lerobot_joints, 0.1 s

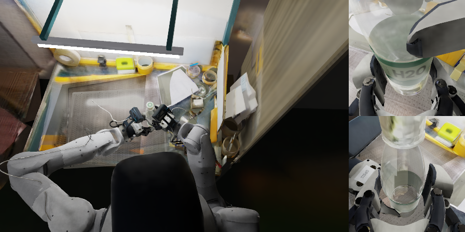R joints -81 -94 73 -110 -69 -35 52, 462 77 189, 53 83 -20, 84 -54 0, 61. L joints 27 -36 13 -101 25 -1 19, 461 73 114, 55 -81 -21, -83 -56 0, 66. Camera 17 -46 1160, 41 2 -91, 3 -100 0
{"right_j1.pos": -81.4, "right_j2.pos": -93.6, "right_j3.pos": 73.3, "right_j4.pos": -109.5, "right_j5.pos": -68.6, "right_j6.pos": -35.2, "right_j7.pos": 52.1, "right_grip.pos": 49, "left_j1.pos": 27.0, "left_j2.pos": -35.6, "left_j3.pos": 12.9, "left_j4.pos": -101.5, "left_j5.pos": 25.1, "left_j6.pos": -1.1, "left_j7.pos": 19.5, "left_grip.pos": 52}

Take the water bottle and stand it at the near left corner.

{"right_j1.pos": -81.4, "right_j2.pos": -93.6, "right_j3.pos": 73.3, "right_j4.pos": -109.5, "right_j5.pos": -68.6, "right_j6.pos": -35.2, "right_j7.pos": 52.1, "right_grip.pos": 39, "left_j1.pos": 27.0, "left_j2.pos": -35.6, "left_j3.pos": 12.9, "left_j4.pos": -101.5, "left_j5.pos": 25.1, "left_j6.pos": -1.1, "left_j7.pos": 19.5, "left_grip.pos": 39}
